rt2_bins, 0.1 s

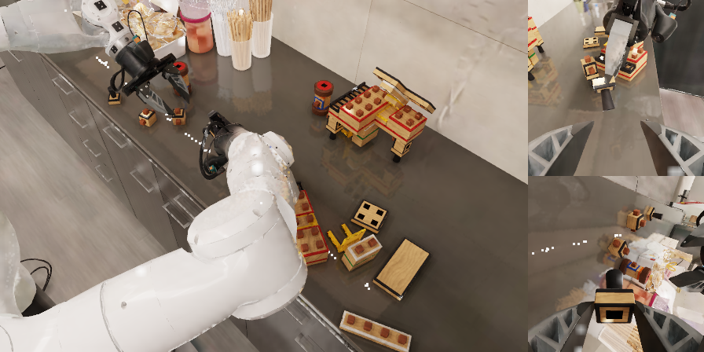R 515 124 119, 22 86 -47, -21 51 84, 31. L 483 220 152, 16 -83 -53, -99 -14 -7, 43. Camera 133 -458 807, 42 46 -78, 74 -67 0

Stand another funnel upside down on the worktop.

0 130 129 124 114 121 129 255 127 133 128 142 128 125 107
